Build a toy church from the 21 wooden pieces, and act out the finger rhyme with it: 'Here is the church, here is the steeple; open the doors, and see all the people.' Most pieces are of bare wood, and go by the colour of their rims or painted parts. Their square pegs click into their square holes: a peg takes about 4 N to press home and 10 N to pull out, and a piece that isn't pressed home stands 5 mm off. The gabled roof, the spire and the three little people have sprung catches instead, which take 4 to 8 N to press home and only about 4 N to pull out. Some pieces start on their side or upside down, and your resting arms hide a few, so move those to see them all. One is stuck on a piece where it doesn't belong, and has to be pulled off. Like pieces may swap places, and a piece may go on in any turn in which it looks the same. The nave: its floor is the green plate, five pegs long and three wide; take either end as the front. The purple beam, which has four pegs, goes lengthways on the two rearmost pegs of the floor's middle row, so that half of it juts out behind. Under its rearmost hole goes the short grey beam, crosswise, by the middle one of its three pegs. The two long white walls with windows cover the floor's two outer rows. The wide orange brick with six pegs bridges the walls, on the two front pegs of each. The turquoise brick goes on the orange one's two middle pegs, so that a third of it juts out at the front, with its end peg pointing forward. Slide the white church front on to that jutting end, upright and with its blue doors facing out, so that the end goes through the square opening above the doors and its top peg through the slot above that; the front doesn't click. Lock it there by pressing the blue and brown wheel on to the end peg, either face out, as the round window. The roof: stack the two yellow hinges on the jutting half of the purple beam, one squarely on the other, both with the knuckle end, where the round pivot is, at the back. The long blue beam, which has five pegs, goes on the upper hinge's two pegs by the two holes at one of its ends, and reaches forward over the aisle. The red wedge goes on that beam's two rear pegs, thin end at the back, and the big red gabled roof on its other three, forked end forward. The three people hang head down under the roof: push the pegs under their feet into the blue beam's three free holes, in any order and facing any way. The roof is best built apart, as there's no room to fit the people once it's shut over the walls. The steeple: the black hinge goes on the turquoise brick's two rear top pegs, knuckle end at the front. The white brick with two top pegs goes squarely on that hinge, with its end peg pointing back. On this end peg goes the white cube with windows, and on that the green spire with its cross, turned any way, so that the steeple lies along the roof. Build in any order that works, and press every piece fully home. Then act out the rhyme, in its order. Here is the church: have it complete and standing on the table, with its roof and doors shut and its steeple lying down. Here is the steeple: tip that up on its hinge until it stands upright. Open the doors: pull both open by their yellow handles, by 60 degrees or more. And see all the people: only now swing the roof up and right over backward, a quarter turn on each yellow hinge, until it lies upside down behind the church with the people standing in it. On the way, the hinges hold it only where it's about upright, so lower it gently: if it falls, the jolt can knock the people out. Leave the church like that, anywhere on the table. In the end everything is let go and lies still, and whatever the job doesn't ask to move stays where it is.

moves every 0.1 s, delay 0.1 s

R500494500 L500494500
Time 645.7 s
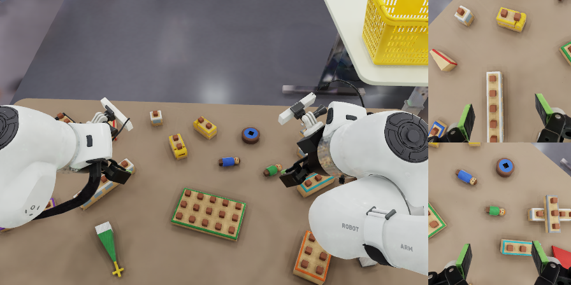C551 R549661368482585549577482561087e597552244 L444666370519587545581513443088e393553251

R500488500 L500488500
R501472499 L499470499
R501460499 L499458498
R506453495498504501500 L494449494498496499500
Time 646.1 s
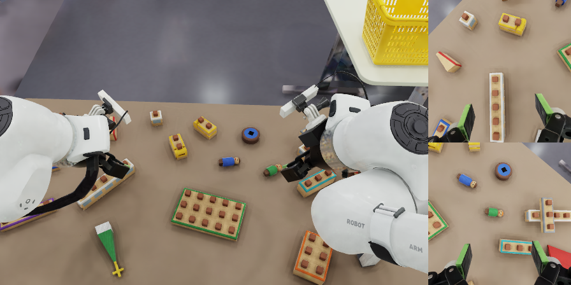C551 R549656368482585549577481560087e598552241 L444661370519587546581513443088e391553248

R510455492496508502500 L490450491496492498500
R518460488494512502500 L483451487494487498500
R521463485493515503500 L480451484493485498500
R523465483493516503500 L477452482494484499500
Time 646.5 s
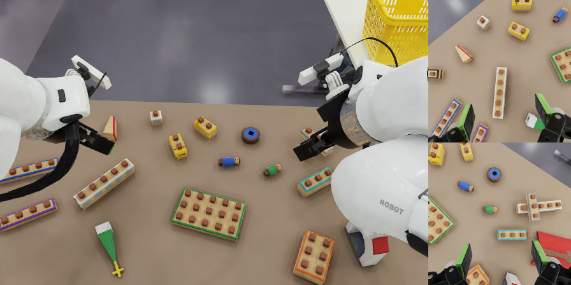C551 R553638366485587547584486553087e602554228 L440640368516588544587508452088e386555233

R523465483494517502500 L477452482494483499500
R523465484494517502500 L477453482494482499500
R523464484494517502500 L477452483494483499500
R524464484494517502500 L479455484496484499500
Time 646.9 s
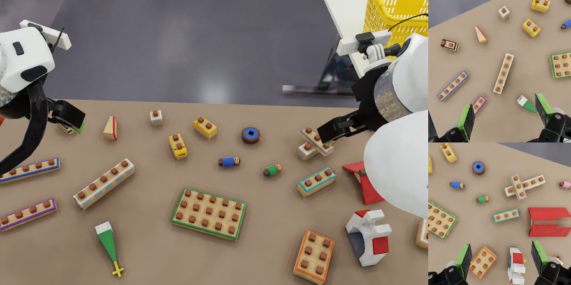C551 R564621358492591541596495528087e601558216 L429618360507592538597502477088e386560221

R524464483495518501500 L481459485496485499500
R518473488496514500500 L488475490498491500500
R512483492498508500500 L494489496498496501500
R507491496498505501500 L498498499
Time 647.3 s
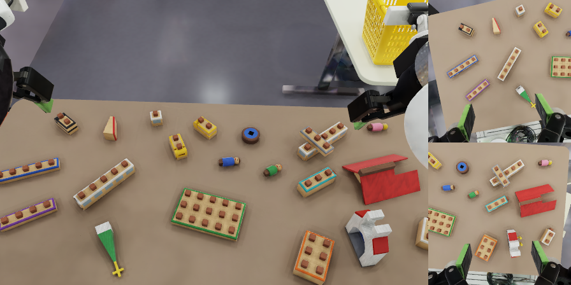C551 R572609352498593536600499507087e599560210 L423604355502594535600500494088e388561217

R507492496499505500500 L498496499500498500500
R505491496499504500500 L498495499
R504493496499503500500 L498497498
R503496498 L499498499499499500500
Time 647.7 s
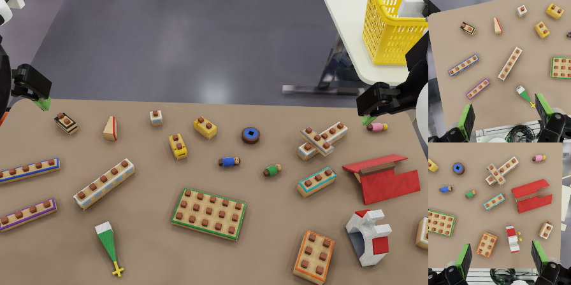C551 R574606350500594535600500501087e598560210 L422603355501594535600500496088e389561217

R503495498500502500500
R504495498500503500500
R505494497499503500500
R504495498
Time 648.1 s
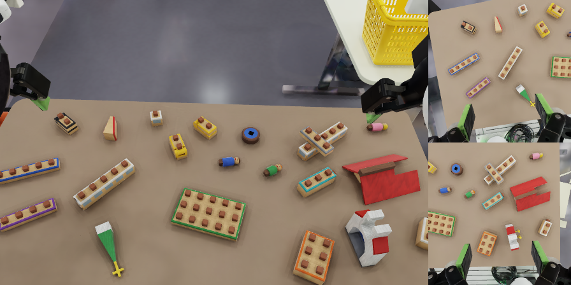C551 R576604350500594534600500498087e598560210 L422603355501594534600500497088e389561218

R501497499
hold
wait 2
L503503500
L505505500
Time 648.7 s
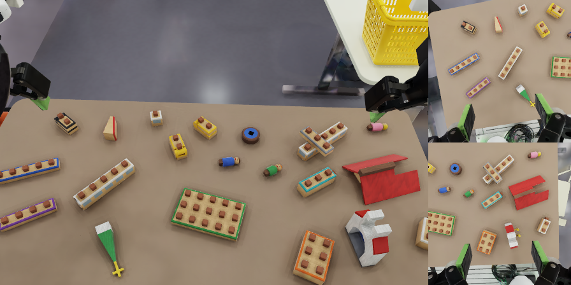C551 R576603349501594534600500497087e597561210 L422603355501594534600500497088e389561218

L512512500499501501500
L516516500498502501500
L521520501
L521520501498502500500
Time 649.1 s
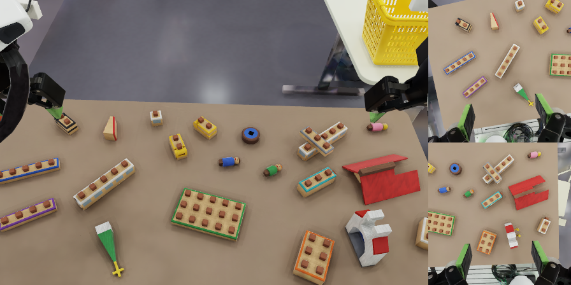C551 R576603349501594534600500497087e597561210 L426607354500595532600501495088e390560219

L521521500498502500500
L522521500497502500500
L522521501
L522521501498502500500
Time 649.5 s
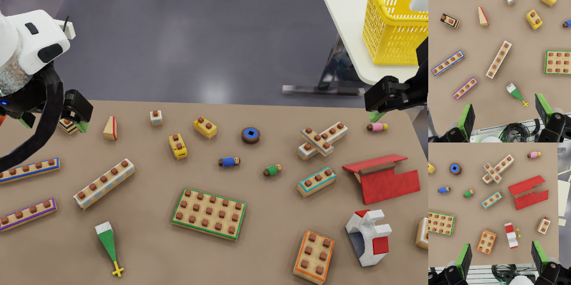C551 R576603349501594534600500497087e597561210 L434615354500596528600502493088e391559223

L522521500498502500500
L522520501497502500500
L522520501498502500500
L522520501498502500500
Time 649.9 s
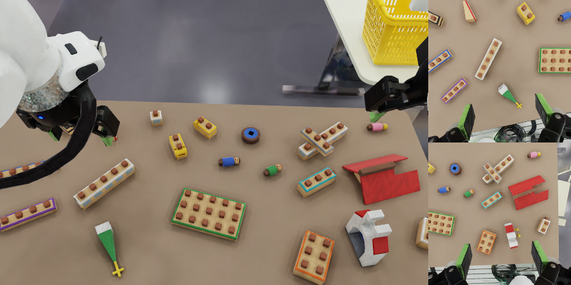C551 R576603349501594534600500497087e597561210 L444625354501597524599502490088e392556229

L521520500498501500500
L522521500498501501500
L522520500498502501500
L522520501498502500500
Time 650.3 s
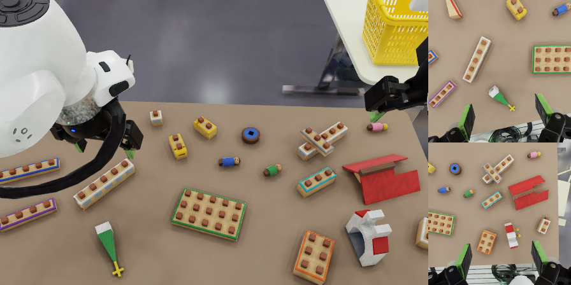C551 R576603349501594534600500497087e597561210 L452633353500598521599502488088e394555234

L521519501498502500500
L521520501497502500500
L523520500497502500500
L522520501498502500500
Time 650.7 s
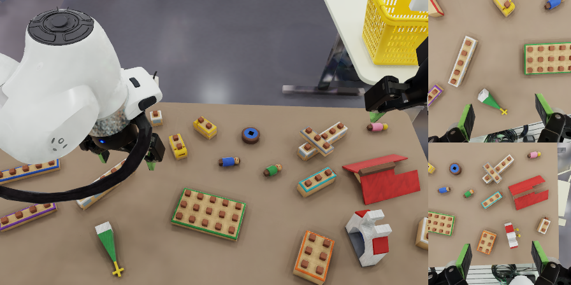C551 R576603349501594534600500497087e597561210 L462642353500599516599502484088e397554243

L522520501498502501500
L521520501
L522520502498502500500
L521520501498502500500
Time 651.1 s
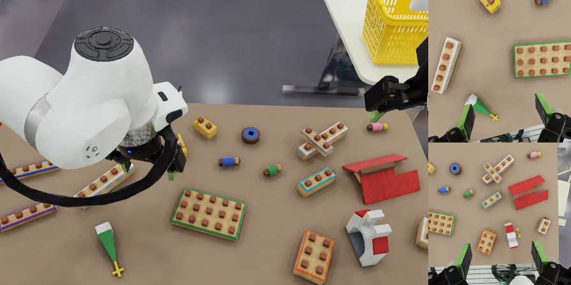C551 R576603349501594534600500497087e597561210 L471651352500599512598502482088e401553252

L521520501498502500500
L522519501498502501500
L522520501498502500500
L522520501498502500500
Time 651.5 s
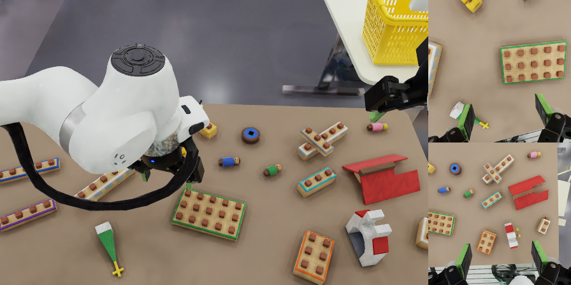C551 R576603349501594534600500497087e597561210 L479659352500600508598501479088e404554261

L521520501498502500500
L522520501498502501500
L522520502498502501500
L522521501498502500500
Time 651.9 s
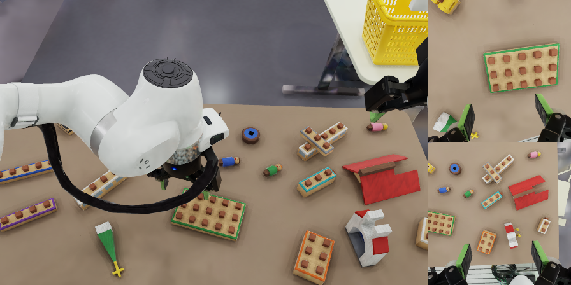C551 R576603349501594534600500497087e597561210 L488668352500600504597501476088e408556271

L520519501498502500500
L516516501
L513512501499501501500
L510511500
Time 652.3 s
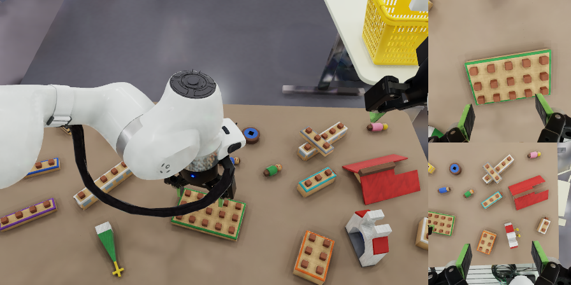C551 R576603349501594534600500497087e597561210 L495675352500600501597500474088e412560280

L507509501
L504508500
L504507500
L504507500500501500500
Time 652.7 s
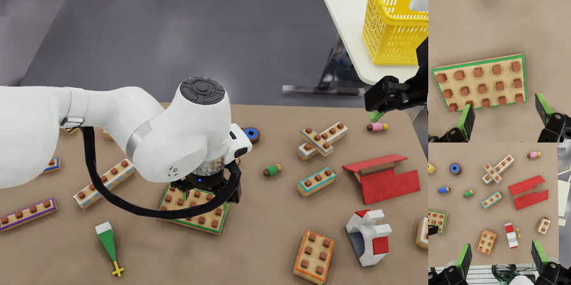C551 R576603349501594534600500497087e597561210 L498679351500600500597500474088e414562283

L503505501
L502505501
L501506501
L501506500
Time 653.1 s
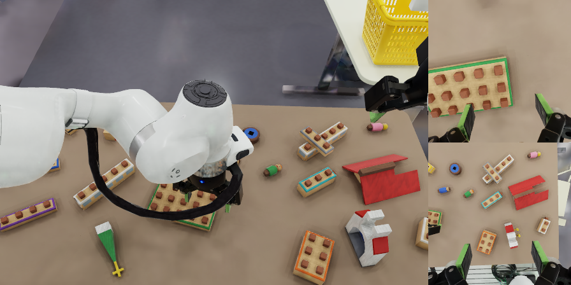C551 R576603349501594534600500497087e597561210 L499680351500600499596500474088e414562285

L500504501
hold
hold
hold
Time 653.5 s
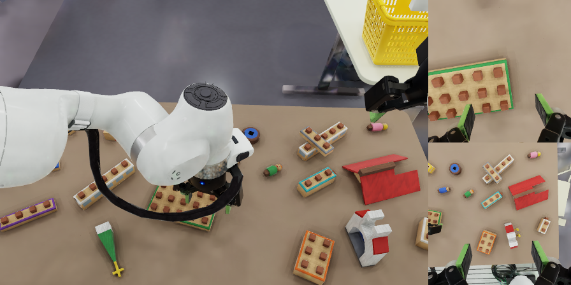C551 R576603349501594534600500497087e597561210 L499682352500600500596500473088e415563285

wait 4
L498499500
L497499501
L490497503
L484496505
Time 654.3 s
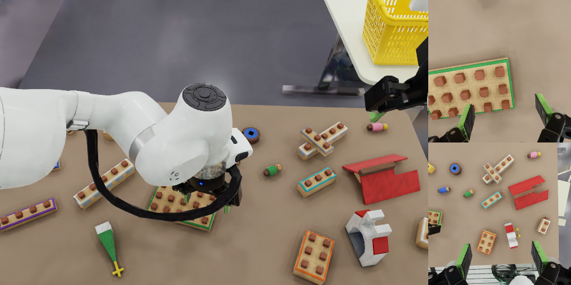C551 R576603349501594534600500497087e597561210 L498682352499600500596501473088e414562284

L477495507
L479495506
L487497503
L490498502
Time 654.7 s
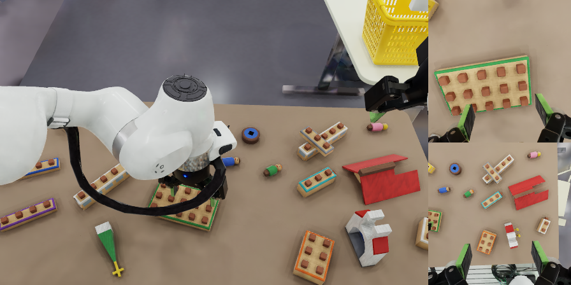C551 R576603349501594534600500497087e597561210 L490680355499600500596501473088e412561282

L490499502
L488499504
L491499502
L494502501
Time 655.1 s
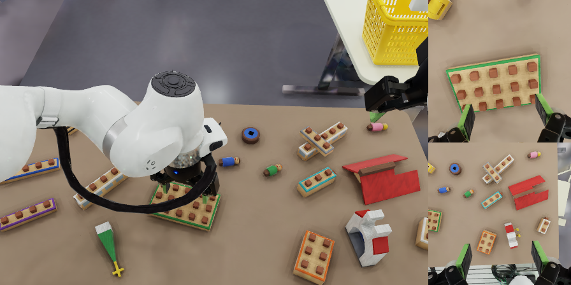C551 R576603349501594534600500497087e597561210 L486679356499600500596501473088e410560281

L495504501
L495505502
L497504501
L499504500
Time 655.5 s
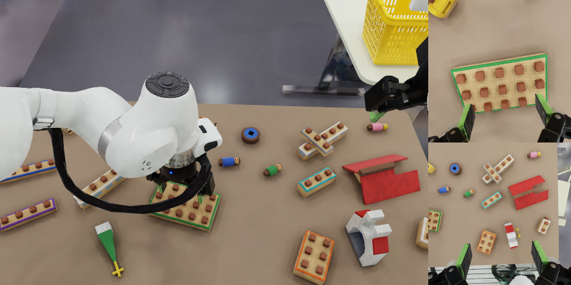C551 R576603349501594534600500497087e597561210 L483681357499600500596501473088e410560280

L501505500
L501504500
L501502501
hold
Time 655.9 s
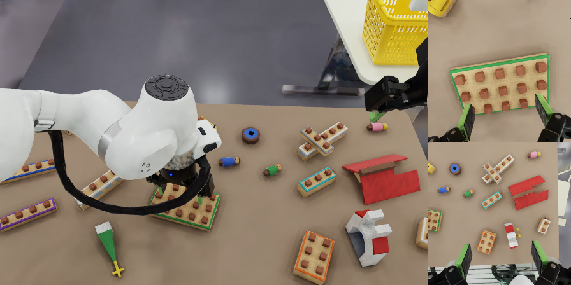C551 R576603349501594534600500497087e597561210 L483682357500600500596500473088e410560281

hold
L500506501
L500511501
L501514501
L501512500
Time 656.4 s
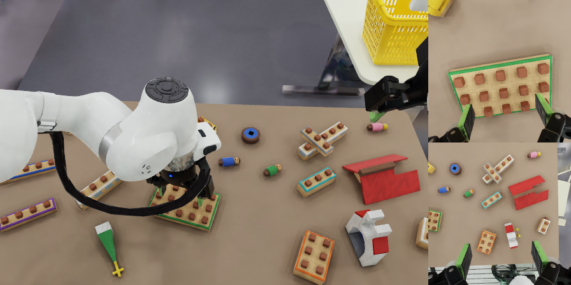C551 R576603349501594534600500497087e597561210 L483684357500600500596500473088e410560282

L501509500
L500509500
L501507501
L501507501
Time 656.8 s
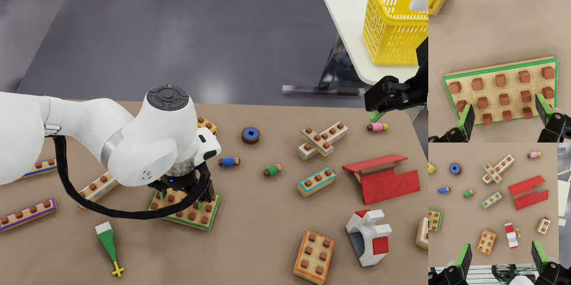C551 R576603349501594534600500497087e597561210 L483688357500600500596500473088e411561284

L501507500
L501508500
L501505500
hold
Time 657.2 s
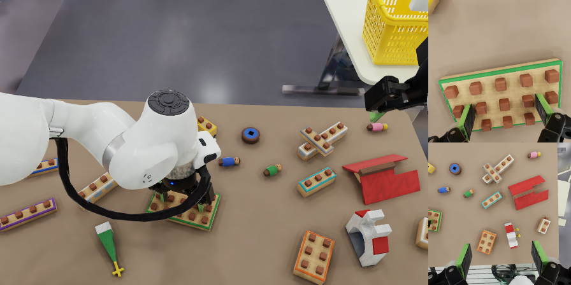C551 R576603349501594534600500497087e597561210 L483691357500600500596500473088e411562286

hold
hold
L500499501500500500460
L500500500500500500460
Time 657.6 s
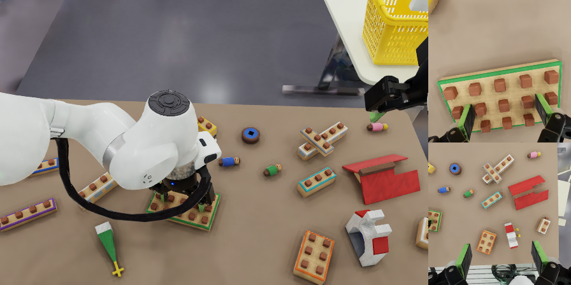C551 R576603349501594534600500497087e597561210 L483691357500600500596500473086e412562286

L500500500500500500460
L498502499500500500460
L499501500500500500460
L499501500500500500460
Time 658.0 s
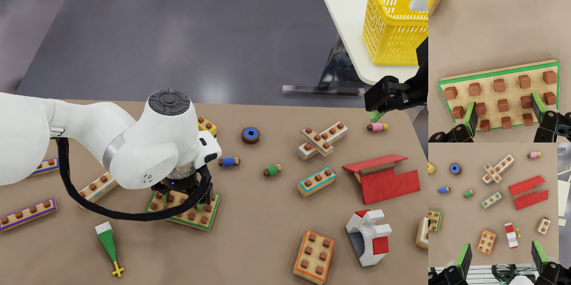C551 R576603349501594534600500497087e597561210 L484690357500600500596500473078e412562286

L499498500
L499495500
L501487501500499500490
L504480502500498500490
L512481506500494500490
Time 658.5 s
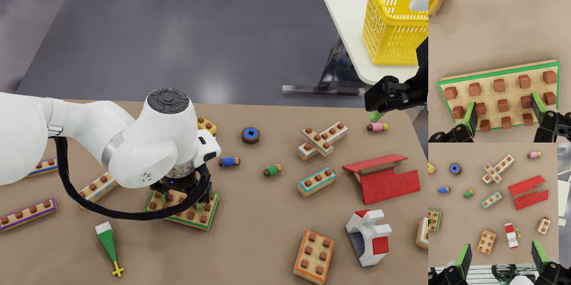C551 R576603349501594534600500497087e597561210 L483690357500600500596500474078e411562285

L518488509500491500490
L522498512500489499490
L520501513500490500490
L515501510500493500490
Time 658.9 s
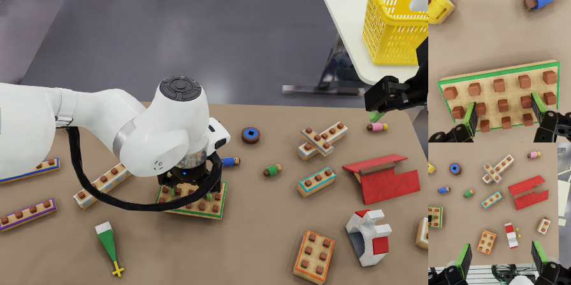C551 R576603349501594534600500497087e597561210 L489685360500600500599500486078e413563287

L512501507500495500490
L509502505500496500490
L507503505500496500490
L507501504
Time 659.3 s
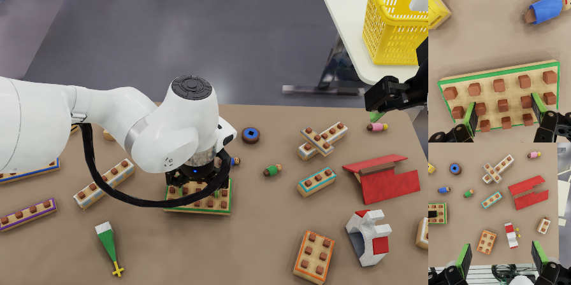C551 R576603349501594534600500497087e597561210 L493688363500600500600500495078e415566291

L504501502
L503502501
L503504501
L503502502
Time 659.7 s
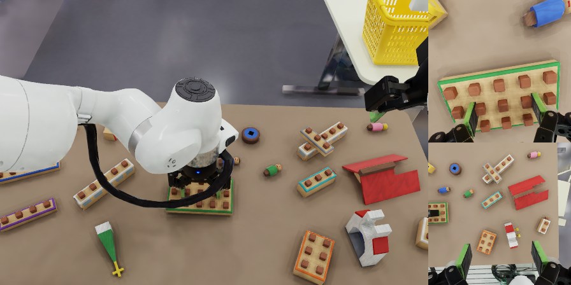C551 R576603349501594534600500497087e597561210 L494689363499600499600501496078e416567292

L503500502
L502501502
L502501502
L502501502
L502501502
L502501502
L502501502
L502501502
L502501502
L502501502
L502501502
L502501502
L502501502
L502501502
L502501502
R500503503500501501460 L501500501501500500514
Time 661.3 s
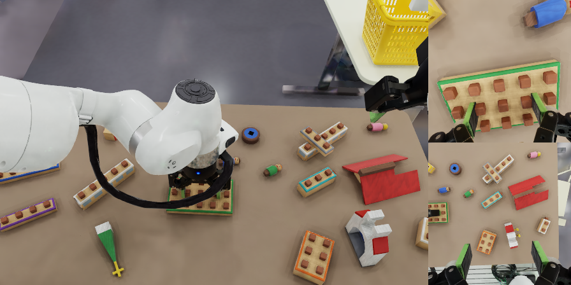C551 R576603349501594534600500497087e597561210 L494690363500600499600500496078e417567293

R500505505499502501460 L500500500500500500510
R501512511497504503460 L500500500500500500510
R501516515495506505470 L501498501
R501519520495506506479 L503493501
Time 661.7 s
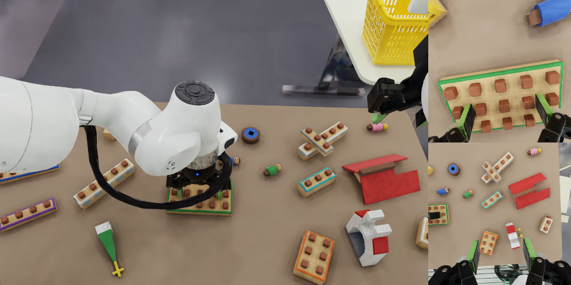C551 R577605351500595532600502494066e597559212 L493691363499600499600501497088e417567293

R501520521495506506489 L503490501
R500520519494507506500 L501486499
R501520519493507506500 L501483499
R500520521494507505500 L501483499
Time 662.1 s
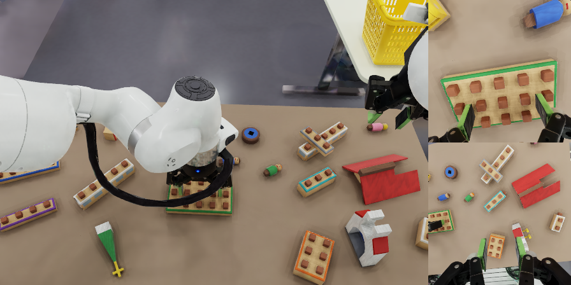C551 R578615360494597523598510482045e596555224 L494688364499600500600501497088e416566292

R500520520494507505500 L501484499
R500520520494507505500 L501489499
R501520520493507505500 L501492500
R501520520493507505500 L501495499
